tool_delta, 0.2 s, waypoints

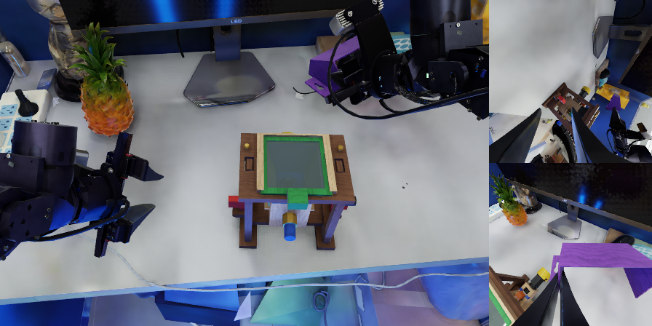R 146 394 468, -46 58 67, 81 -2 58, 3. L -138 477 309, 46 70 54, 26 -69 67, 45. Camera 607, 0 80 61, 100 0 0

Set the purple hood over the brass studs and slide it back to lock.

R519462485488504512497 L500500500500500500501
